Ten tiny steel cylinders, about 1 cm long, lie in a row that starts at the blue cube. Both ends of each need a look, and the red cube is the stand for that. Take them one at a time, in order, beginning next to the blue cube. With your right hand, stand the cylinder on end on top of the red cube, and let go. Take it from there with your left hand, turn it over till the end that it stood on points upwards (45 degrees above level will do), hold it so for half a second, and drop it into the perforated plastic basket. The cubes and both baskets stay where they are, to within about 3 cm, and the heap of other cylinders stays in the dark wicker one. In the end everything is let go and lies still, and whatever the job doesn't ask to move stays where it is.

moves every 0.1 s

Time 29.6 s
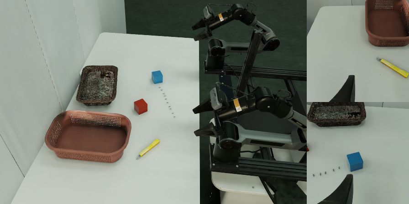C544 R552679561416554503502498600100 L536678406414552503506503600100

R494505495500496493460 L494504512500508498460
R487511491499492485460 L488507524500516497460
R483514488499490480460 L483510534500522494460
R481513487500490479462 L480511540500524493472
R486507491500494486475 L485507529500516495485
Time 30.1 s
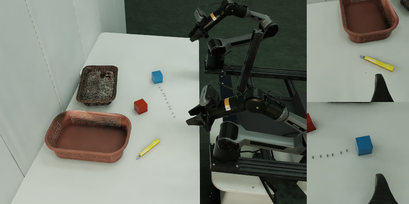C544 R547685558431572494491499600033 L532682416422558521529504596041

R486506492501495487491 L485507530500513494500
R484507490501494487500 L482508533499513493500
R484507490501493487500 L482508534499514493500
R484508489501494488500 L481508535500513494500
R483508489502495488500 L481509537500512494500
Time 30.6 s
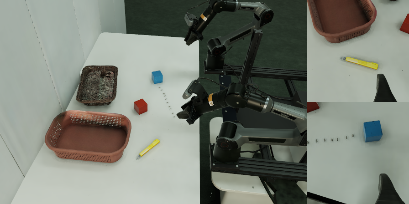C544 R543689554449585490483501598028 L526687428435568533547501588039

R481509488502495487500 L479509540500511495500
R484505494502497491500 L483504530500507497500
R483507494502497491500 L481502530501506499500
R481510491502496490500 L479504533502506499500
R479513489502496488500 L477506539502507499500
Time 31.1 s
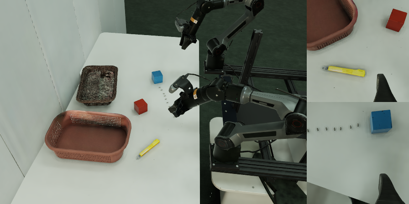C544 R537694550466593491478501598028 L519692440445574539557499582039

R483509490502496492500 L482503531503505500500
R481511488502496491500 L482503532504505501500
R477515486502496489500 L481506535504505502500
R473519484503497487500 L478508541505505502500
R478515488502498491500 L482504532505504502500
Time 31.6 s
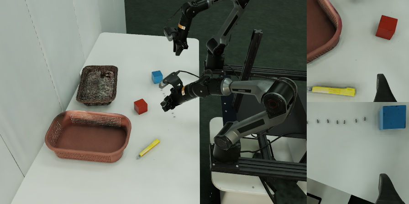C544 R530701546484598493473502596028 L513698453449574544563497578039

R478518487502498492500 L482505532506503504500
R475521485502498492500 L481507535506503505500
R471526482503498490500 L478510539507502505500
R476520486502499493500 L482506531506501504500
R478523487502499493500 L482507531507500506500
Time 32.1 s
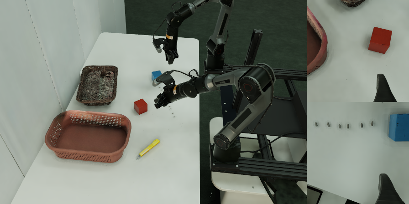C544 R521710540498600497470502595028 L506704464449571549566496575039

R478527487503500493500 L481510533508500507500
R477530486503500493500 L479512535509500509500
R480525489502500495500 L482509529507500508500
R485520492502500496500 L485508523507499509500
R489517495502500497500 L488508519507499510500
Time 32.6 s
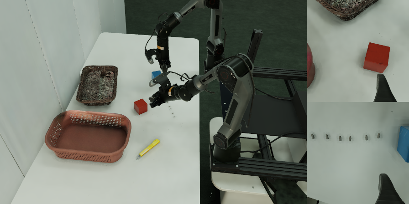C544 R514721536508600500470502595028 L501711475443562555567496574039

R491516496502501498500 L489508516506499510500
R492514497502501498500 L492508512505499508500
R493511498 L494508509503499507500
R494509498 L495507507503499506500
R495507499501500500500 L496505505502499504500
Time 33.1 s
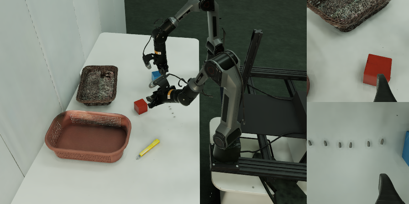C544 R513726534512599501471502596028 L498715480438553557567499574039

R495507499501500499500 L498504503502499504500
R495508500 L499505502502499505500
R496509500502500499500 L499506501502499505500
R497507500 L498504500501499504500
R496504500 L499502500501499503500
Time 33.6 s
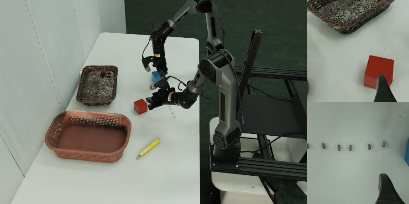C544 R513729534514599503472501596028 L497717480435550558566501575039

R496502500
R496501501
R497501501
R497501501
R497501501
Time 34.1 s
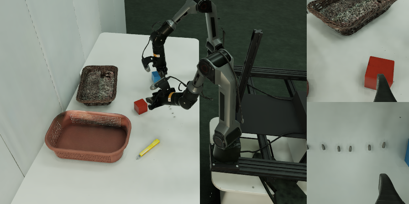C544 R513729534514599503472501596028 L497717481434548557566501575039

R497501501
R497501501
R497501500
hold
hold
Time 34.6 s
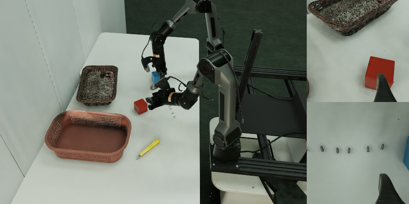C544 R512729534513599503471501596028 L497717480434548557566501575039

hold
hold
R500514496499505500487
R500529493499509499487
R502536491499511499494
R505533493499510498500
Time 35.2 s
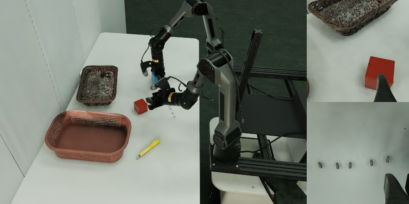C544 R511737533513599503479500598016 L497717480434548557566501575039

R505527495498508498500
R502523501500505499500
R499520506501503499500
R500515507
R501507504
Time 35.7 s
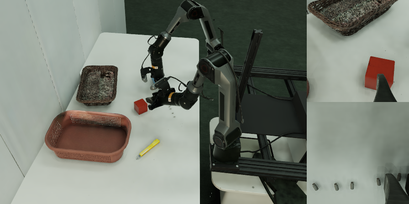C544 R510746532513599502483500599016 L497717480434548557566501575039

R501500502
R501500502
R500502502
R499505501
R500507501
